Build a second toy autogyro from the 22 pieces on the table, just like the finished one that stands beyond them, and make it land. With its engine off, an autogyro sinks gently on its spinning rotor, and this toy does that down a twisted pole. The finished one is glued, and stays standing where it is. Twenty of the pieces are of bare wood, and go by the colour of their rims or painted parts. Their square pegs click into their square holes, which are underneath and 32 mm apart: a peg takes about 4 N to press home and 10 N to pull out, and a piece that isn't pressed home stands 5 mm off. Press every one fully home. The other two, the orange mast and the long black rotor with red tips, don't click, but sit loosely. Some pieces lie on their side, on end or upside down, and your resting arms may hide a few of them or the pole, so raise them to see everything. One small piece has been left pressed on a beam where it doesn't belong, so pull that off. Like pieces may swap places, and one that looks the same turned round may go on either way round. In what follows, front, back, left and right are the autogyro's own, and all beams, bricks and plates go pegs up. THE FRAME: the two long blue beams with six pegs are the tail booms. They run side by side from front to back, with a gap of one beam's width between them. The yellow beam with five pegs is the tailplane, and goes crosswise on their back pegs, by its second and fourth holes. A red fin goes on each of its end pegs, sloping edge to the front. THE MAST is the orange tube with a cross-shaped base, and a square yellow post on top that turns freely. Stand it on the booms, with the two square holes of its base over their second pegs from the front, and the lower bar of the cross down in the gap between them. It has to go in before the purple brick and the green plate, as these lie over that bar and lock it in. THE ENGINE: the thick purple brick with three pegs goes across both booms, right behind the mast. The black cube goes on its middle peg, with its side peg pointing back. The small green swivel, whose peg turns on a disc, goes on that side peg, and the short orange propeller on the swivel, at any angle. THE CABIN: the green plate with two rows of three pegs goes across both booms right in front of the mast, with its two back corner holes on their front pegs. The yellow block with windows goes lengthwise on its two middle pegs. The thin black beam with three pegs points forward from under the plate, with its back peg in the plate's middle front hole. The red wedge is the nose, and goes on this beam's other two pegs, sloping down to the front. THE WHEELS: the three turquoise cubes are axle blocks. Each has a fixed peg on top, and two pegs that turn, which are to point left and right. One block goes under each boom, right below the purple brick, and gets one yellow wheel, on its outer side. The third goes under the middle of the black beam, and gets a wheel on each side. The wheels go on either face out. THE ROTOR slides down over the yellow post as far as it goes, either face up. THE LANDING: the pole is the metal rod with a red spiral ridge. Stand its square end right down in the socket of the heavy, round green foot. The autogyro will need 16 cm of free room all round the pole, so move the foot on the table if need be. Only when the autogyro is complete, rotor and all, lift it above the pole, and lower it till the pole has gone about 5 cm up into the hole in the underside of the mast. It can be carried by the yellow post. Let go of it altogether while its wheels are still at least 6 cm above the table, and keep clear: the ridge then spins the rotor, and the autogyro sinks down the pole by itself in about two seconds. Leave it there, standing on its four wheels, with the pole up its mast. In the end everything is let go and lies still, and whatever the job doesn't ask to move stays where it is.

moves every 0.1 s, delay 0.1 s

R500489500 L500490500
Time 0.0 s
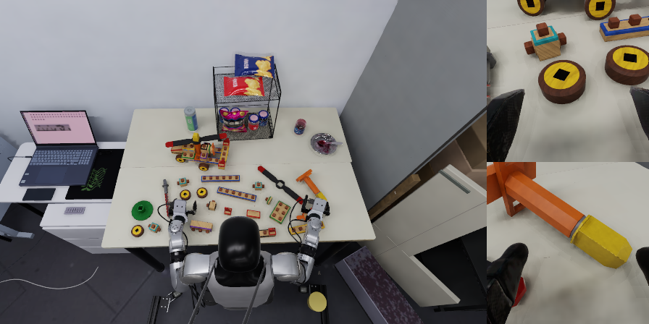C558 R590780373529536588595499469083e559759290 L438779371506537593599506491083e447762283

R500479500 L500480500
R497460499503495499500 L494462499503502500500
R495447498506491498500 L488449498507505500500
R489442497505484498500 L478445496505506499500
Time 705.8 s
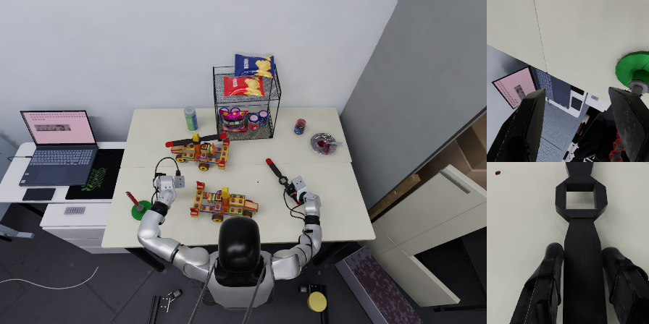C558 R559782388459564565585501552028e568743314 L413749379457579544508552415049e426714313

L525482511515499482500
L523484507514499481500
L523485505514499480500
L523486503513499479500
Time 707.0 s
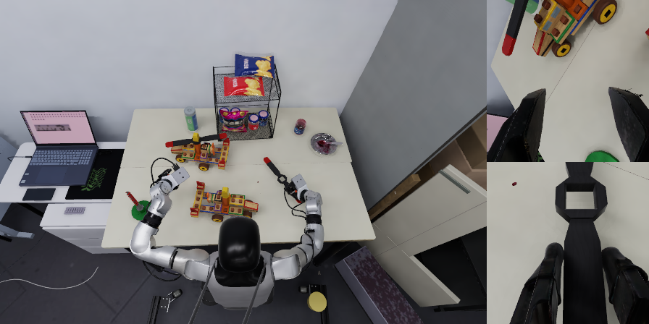C558 R557775387453563562581502558028e569741314 L433737380506566575557559443049e422715303

R477479493498488505490 L515487497507502485500
R475477491498486505490 L513488495507502484500
R477477492498487504490 L512490494506502486500
R476477492498487504490 L513488494507503485500
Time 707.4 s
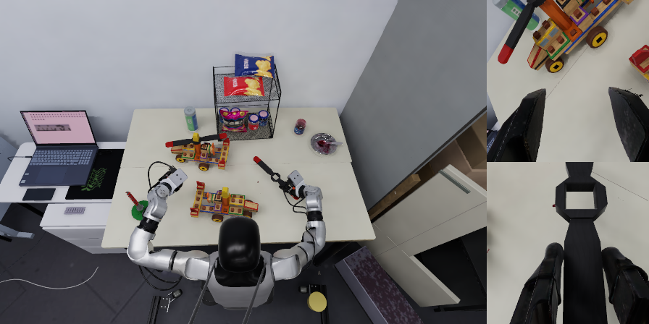C558 R549766385441560553571507571028e570738316 L436736379518560578567551446049e420716298

R473476491498486504490 L514486494508503484500
R475477491498487504490 L512488494507502485500
R473478490498487503490 L513485493507502485500
R472477489498487503490 L512488490506503484500
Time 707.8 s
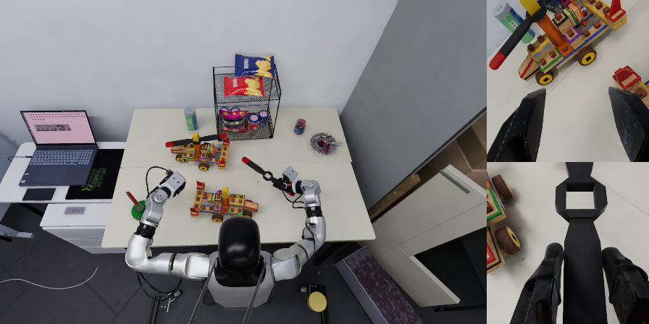C558 R540757383431558542558510581028e570734319 L440735376528551581574542448049e419718294

R471477489498487502490 L511491488506503485500
R471477489498487502490 L510490487506503485500
R469478489498486501490 L510491484505503485500
R469479490499487501490 L509492483504503485500
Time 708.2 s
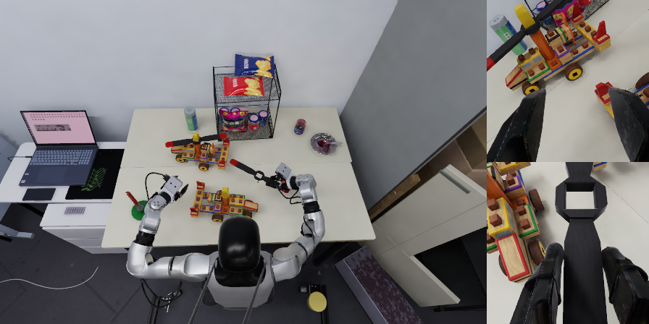C558 R530748380424557530544511589028e568730323 L443734372538541583580530448049e419725289

R467480489499487500490 L509495478503503485500
R467480489500487499490 L509498473502503485500
R467480489500487499490e490483512 L508500471501503486500
R468483489501488498490e490482511 L506502467499503488500
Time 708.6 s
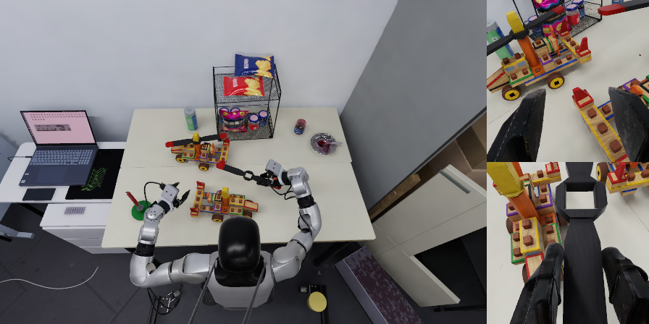C558 R519739376420557518528509595028e565725327 L445733364547531583583515447049e421732282

R469486489501490497490 L505505464497502489500
R472489491501491497490 L504506464497501490500
R476491493500493497490 L504504471498501493500
R480494494501494497490 L503501483499502496500e505499483
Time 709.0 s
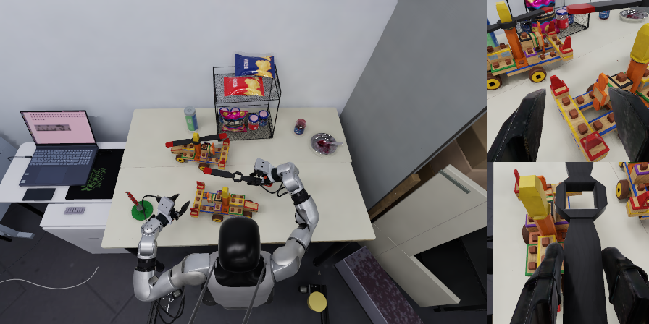C558 R509733373421560510516505599028e561719331 L446735353551526582585502447049e425737273

R483497496501496497490 L503500492e501496491
R485499496501497497490 L502500496
R487498497501497498490 L500501497
R490499498501498498490 L500502497
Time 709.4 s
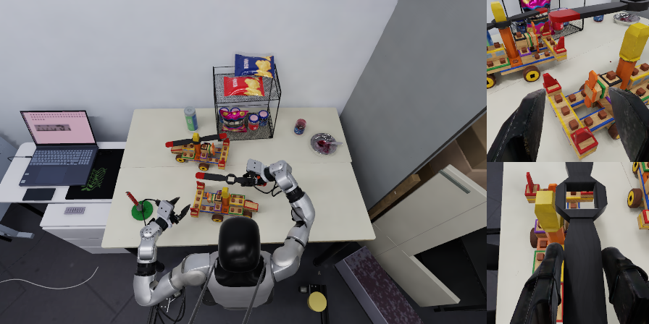C558 R503732371422563505509503600028e558717333 L447735350553525581584500445049e426738270

R491499499501498498490 L500502498
R491499499 L500501498
R490498499501499499490
R491498499501499499490e496492502
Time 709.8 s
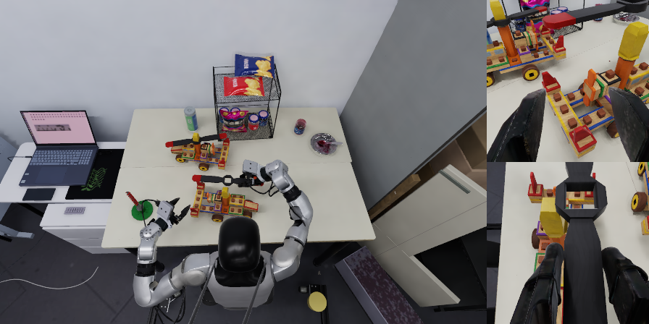C558 R500731370424564503506502600028e556716334 L447736350553525581584500445049e426737269

R494498500e498493501
R496499500
R498500501
R498499501
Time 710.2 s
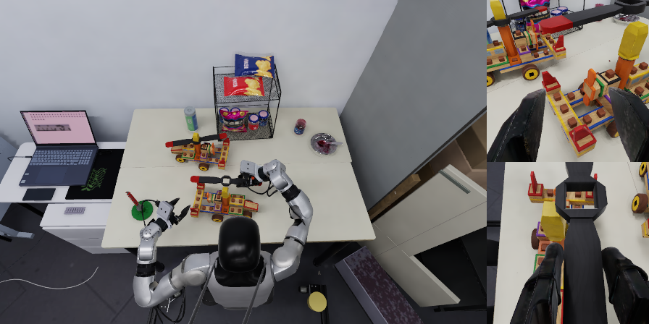C558 R499731370425566504505500600028e555715334 L447736350553525581584499445049e426737269

R498499501
R498499501
R498498501
R499498500
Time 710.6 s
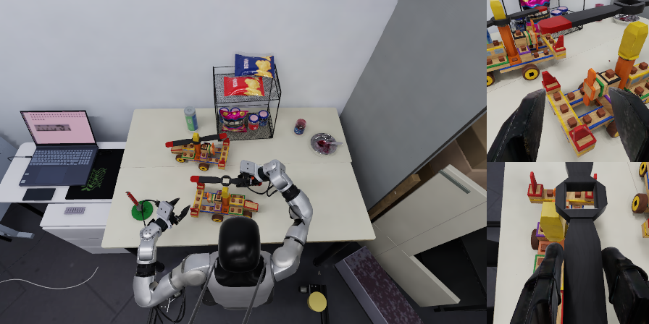C558 R498731370425566504505500600028e555715334 L447736350553525581584499445049e426737269

R499499500
hold
hold
hold
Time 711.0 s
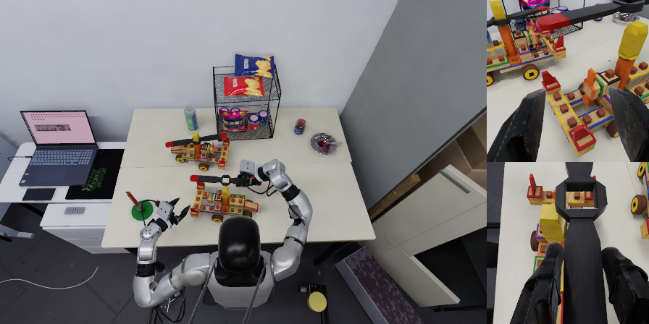C558 R498731370424565504506500600028e555715334 L447736350553525581584499445049e426737269

hold
R500500494500502500490
R499500488501504500490
R499501483501505500490
R499501482501506500490
R500502484500504500490
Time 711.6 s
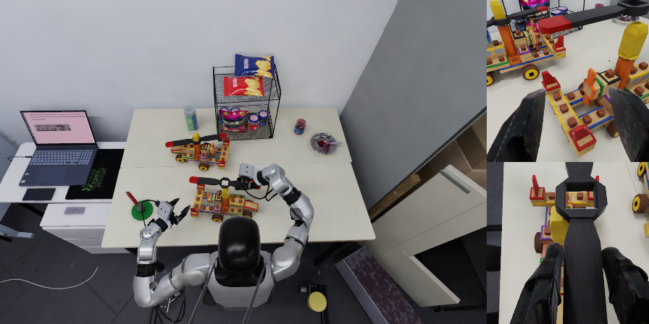C558 R497731366424565508510499600028e557717333 L447736350553525581584499445049e426737269

R501502487
R501503493
R502504497
R502505500
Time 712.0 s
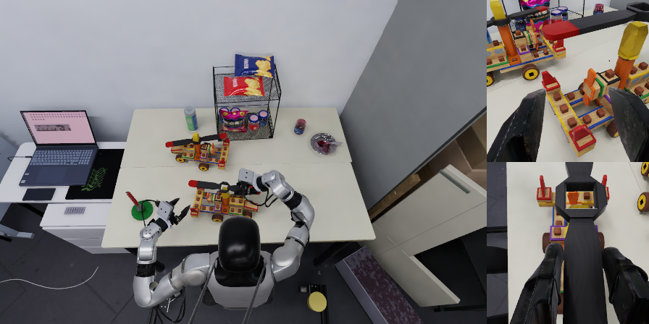C558 R497732362424565509512499599028e558719333 L447736350553525581584499445049e426737269

R501506500
R501506501
R501507501
R501507501
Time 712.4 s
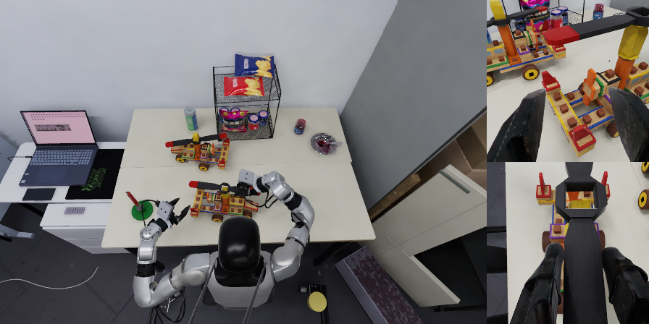C558 R497733361425565509512500599028e558720332 L447736350553525581584499445049e426737269

R500507501
R500506501
R500507501e504500498
R500507501e504500498
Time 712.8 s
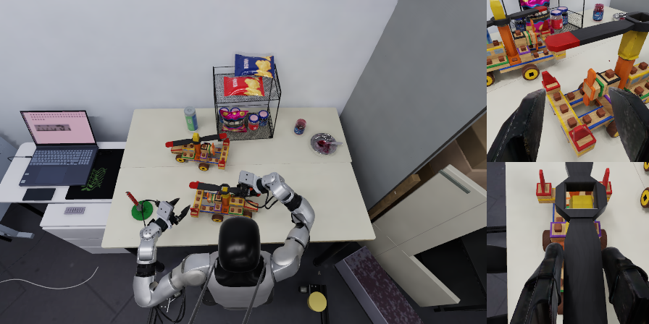C558 R497735361424565510512500599028e559721332 L447736350553525581584499445049e426737269

R500508500
R500508501
R501508501
R501508501
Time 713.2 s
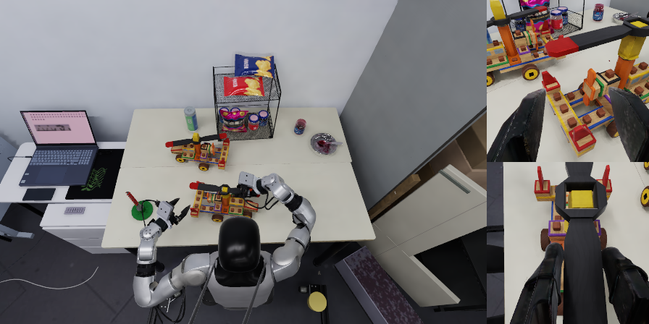C558 R497737361425565510512500599028e560721332 L447736350553525581584499445049e426737269

R501508500
R501506500
R500504500
R500503500
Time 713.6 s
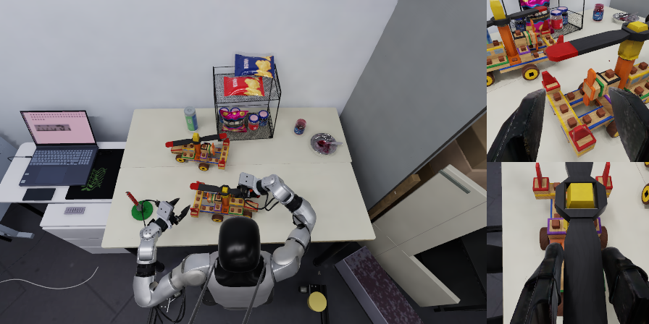C558 R497739361424565510513500599028e560723331 L447736350553525581584499445049e426737269

R500503500
R500502500
R501502500
R500502500
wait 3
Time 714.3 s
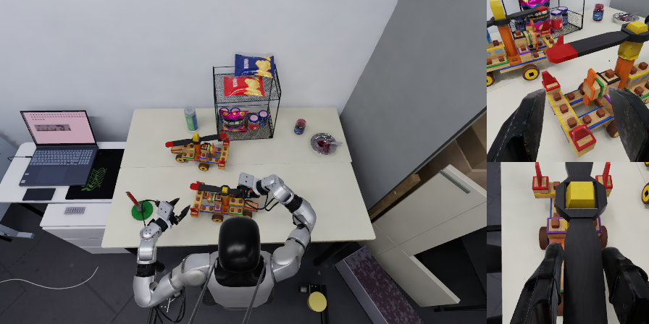C558 R497739362425565510513499599028e560723331 L447736350553525581584499445049e426737269

hold
R500504500
R500507500
R500510500
R499510500
R499509500
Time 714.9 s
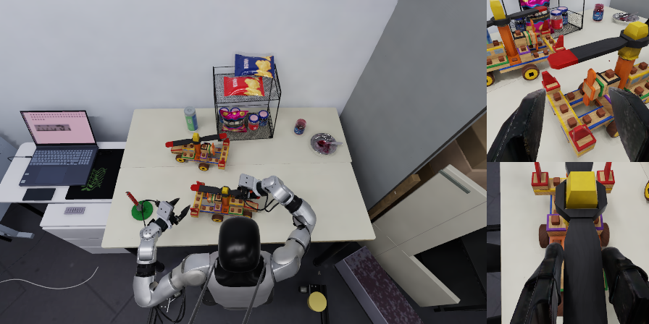C558 R498742361425565509513500599028e560725330 L447736350553525581584499445049e426737269

R499509500
R500508500
R499508500
R499506500
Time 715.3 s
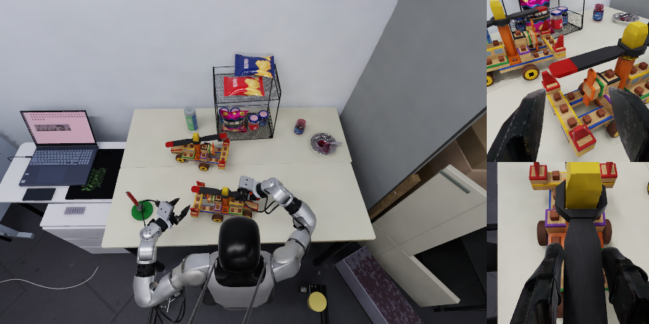C558 R498745361425565510513500599028e561727330 L447736350553525581584499445049e426737269

R499505500
R500503500
hold
R500501500501500500515
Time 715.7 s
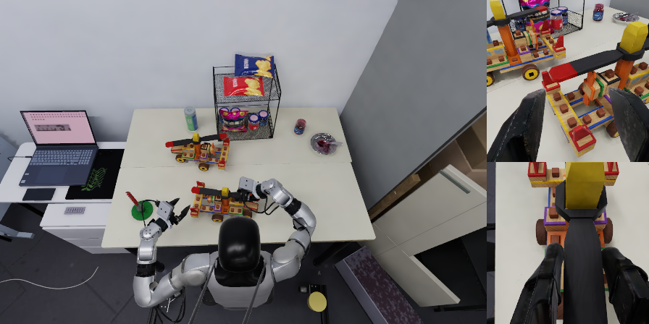C558 R497747361425565510513500599028e561728329 L447736350553525581584499445049e426737269

R500501500500500500515
R500500500500500500512
hold
hold
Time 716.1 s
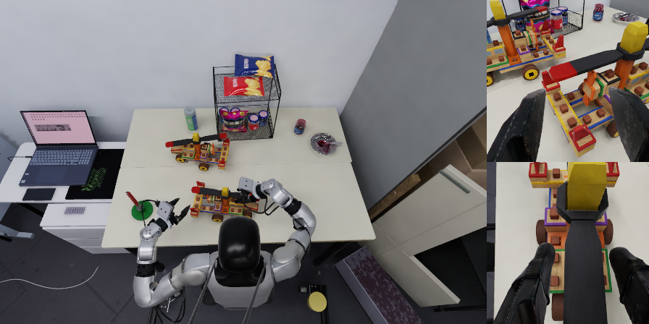C558 R497747361424565510512499599041e561728329 L447736350553525581584499445049e426737269

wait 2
R504494500
R508488499
R516474497
R520463495
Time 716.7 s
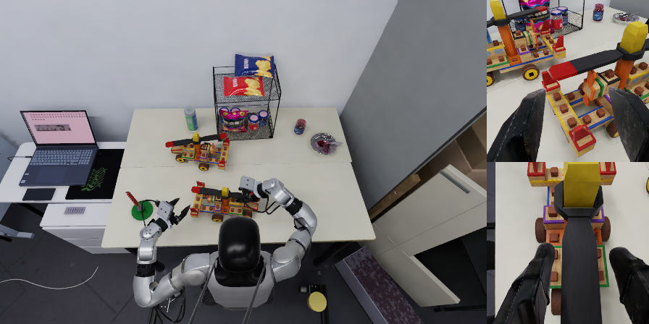C558 R500745362425565510513499599041e562726329 L447736350553525581584499445049e426737269

R529472495501504503500
R535487495501508505500
R536497495501510506500
R535495496503510507500
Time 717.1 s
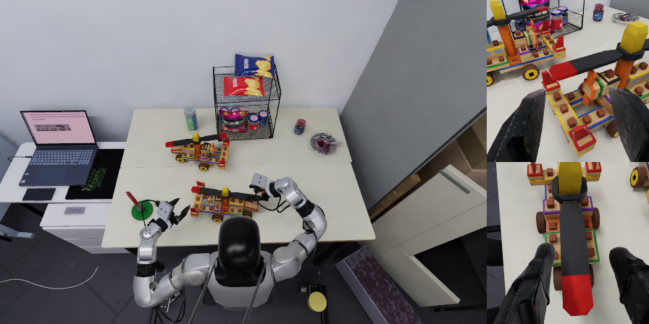C558 R511738361425564516520500598041e570723323 L447736350553525581584499445049e426737269

R536493497504511508500
R535493498505511507500
R535491498505511507500
R536491499505511507500
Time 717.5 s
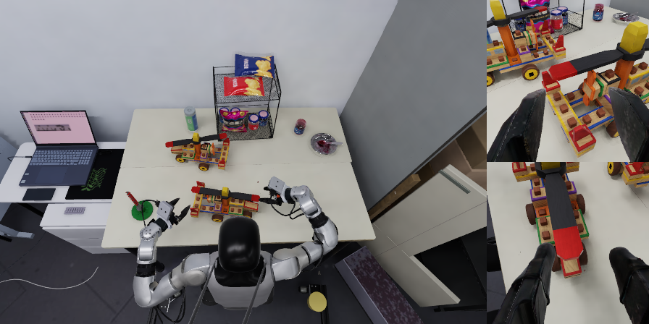C558 R525739359423558528535501594041e578726312 L447736350553525581584499445049e426737269

R535492499505510506500e513498467
R523491500505506505500e509497477
R519492500504505504500
R517494500503505504500
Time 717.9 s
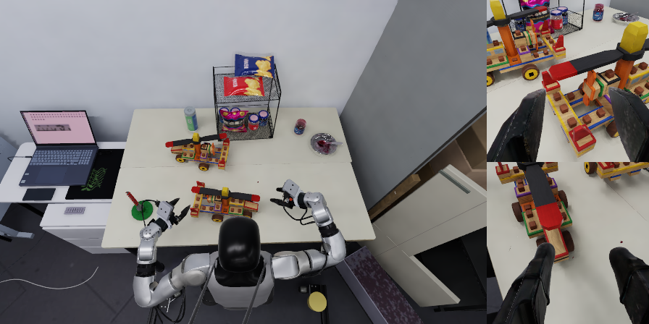C558 R535738359424552539545500589041e582726302 L447736350553525581584499445049e426737269

R519497499502506503500
R516495500502505502500
R514496500502504502500
R512497500501503501500
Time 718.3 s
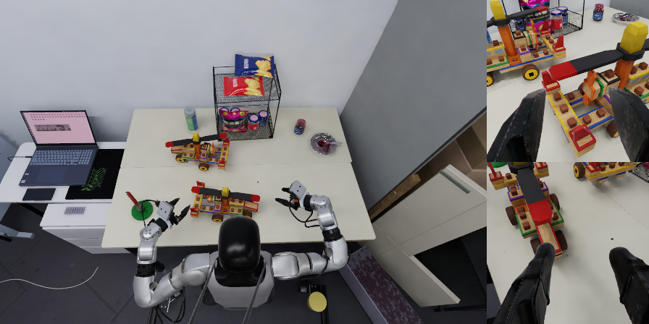C558 R541737359424548544551500586041e583727298 L447736350553525581584499445049e426737269

R511499500501503501500
R510499500501503501500
R510500499501503501500
R509500499501503501500
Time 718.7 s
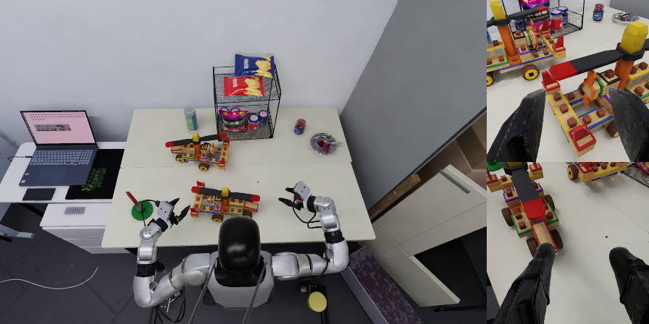C558 R544737359425547547553500585041e583728296 L447736350553525581584499445049e426737269

R506500500
R504499500
R502500500
hold
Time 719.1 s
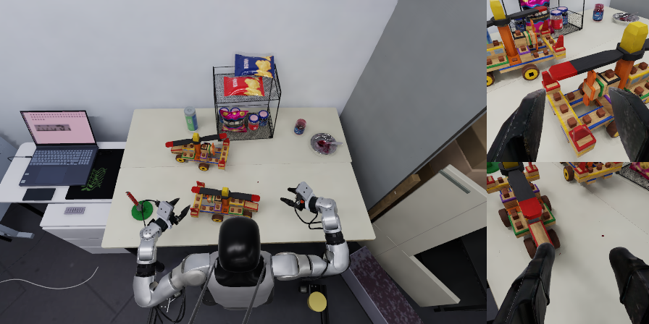C558 R546736359426546549555500583041e583728295 L447736350553525581584499445049e426737269

hold
hold
hold
hold
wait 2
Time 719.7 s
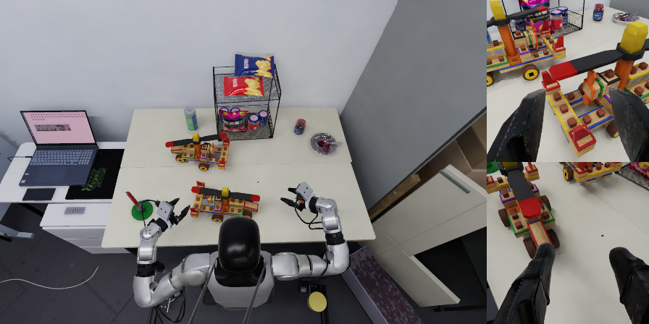C558 R546737359426546549555500583041e583728295 L447736350553525581584499445049e425737270

L509490505500507501505
L518480509500515501505
L523479511499520500500
L522485510498520498500
L522491511498520499500
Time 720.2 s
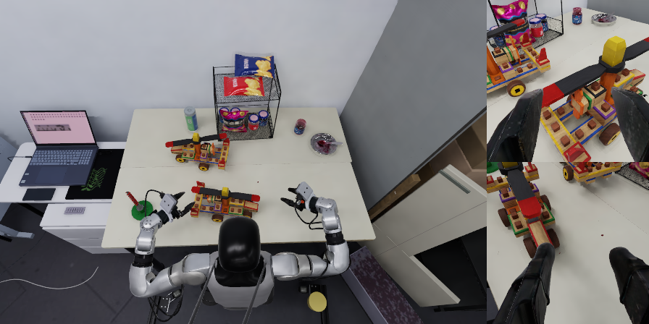C558 R546737359426546549555500583041e583728295 L453729353567526570572502431053e422732277

L522494511498520499500
L522499511498520499500
L521502511498520499500
L521506512498520500500
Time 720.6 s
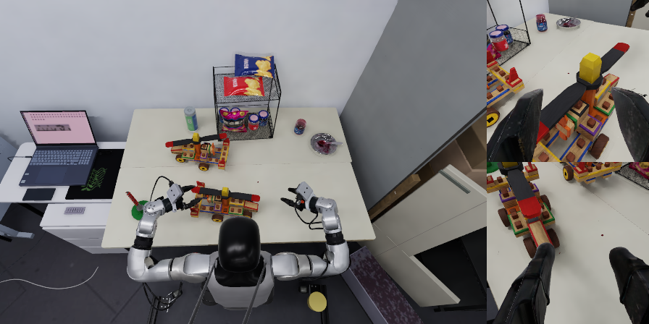C558 R546737359426546549555500583041e583728295 L462726357583526550551502414053e420726289

L520510512498520501500
L518517512497519502500
L516520510496517502500
L511517508497513502500
